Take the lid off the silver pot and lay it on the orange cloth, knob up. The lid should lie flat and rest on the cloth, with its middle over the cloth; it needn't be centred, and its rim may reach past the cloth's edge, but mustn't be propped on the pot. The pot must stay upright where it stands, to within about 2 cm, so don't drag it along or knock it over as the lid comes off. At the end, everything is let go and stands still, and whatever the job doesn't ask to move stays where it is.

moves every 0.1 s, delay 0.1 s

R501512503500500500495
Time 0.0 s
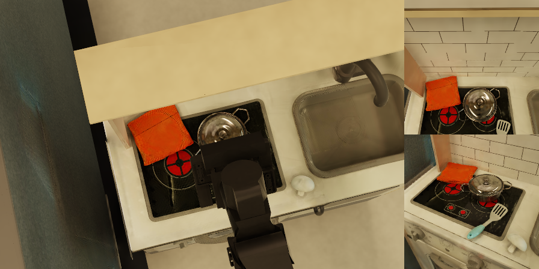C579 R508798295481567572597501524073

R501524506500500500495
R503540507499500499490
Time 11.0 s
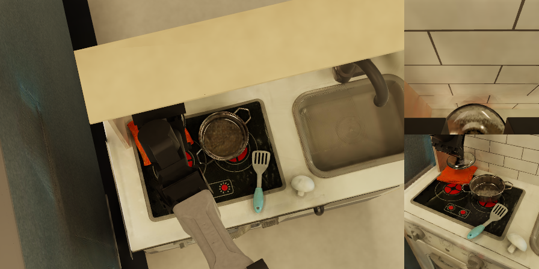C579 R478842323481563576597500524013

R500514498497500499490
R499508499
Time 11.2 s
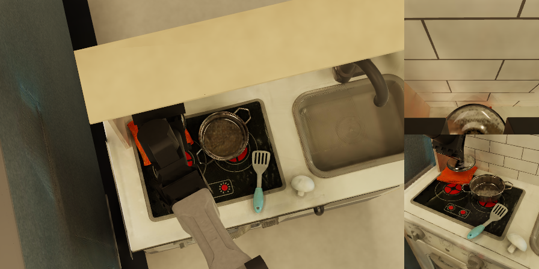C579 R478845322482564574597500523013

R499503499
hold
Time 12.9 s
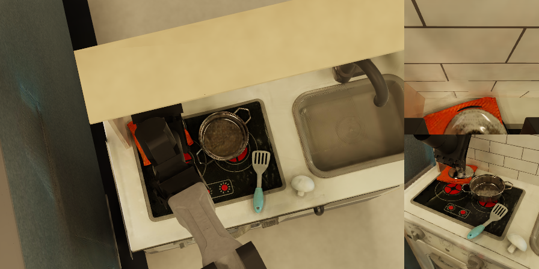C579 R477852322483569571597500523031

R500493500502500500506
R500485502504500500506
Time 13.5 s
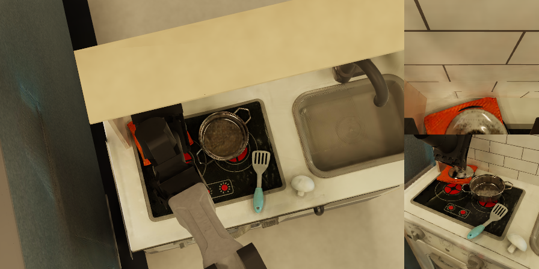C579 R477849322482567572597500524041

R508460475505501501507
R509474471502501499505
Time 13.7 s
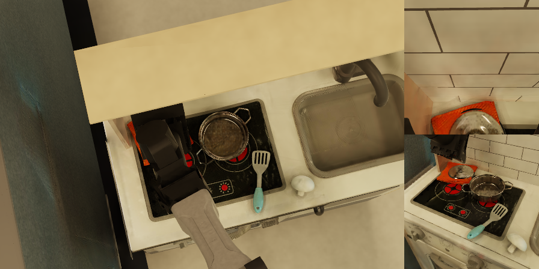C579 R477840319481564574597501524044

R511487472
R511493475
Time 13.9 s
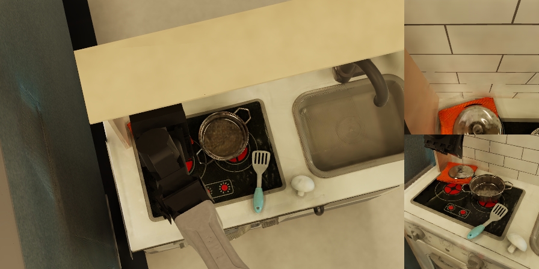C579 R478838316480565574597501525047

R510494481
R508493484500502499505
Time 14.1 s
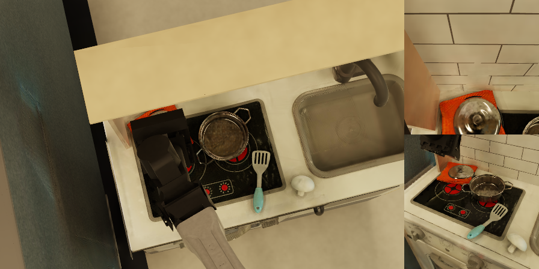C579 R479838313481565573597501525047

R508493485500502499505
R508494484
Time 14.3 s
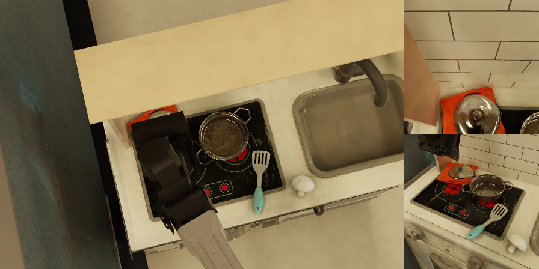C579 R479837312481566573597501525051

R508494485
R508495484500502499500
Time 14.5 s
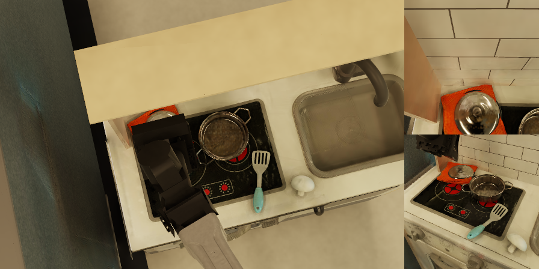C579 R479837310481566573597501525051

R509495484
R508495486
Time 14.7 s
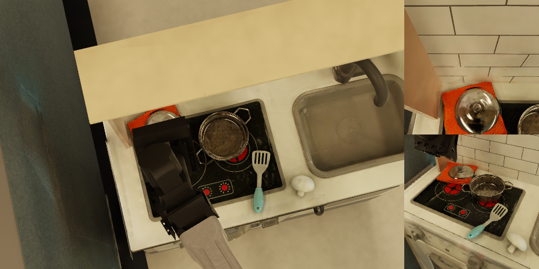C579 R480836309481567572597501525051

R507496489
R506497492
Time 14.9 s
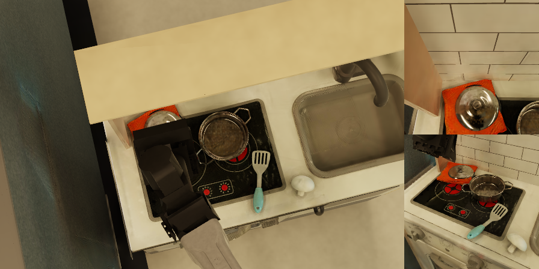C579 R480836308481567572597502525051

R507498492
R507498492
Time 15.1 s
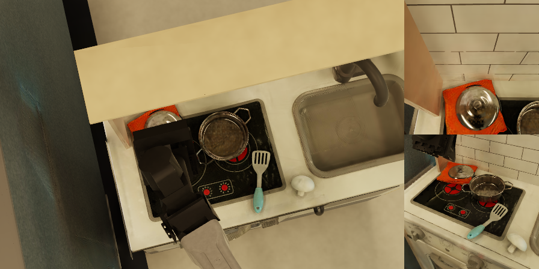C579 R480836308481567572597501524051

R507498492
R505498495
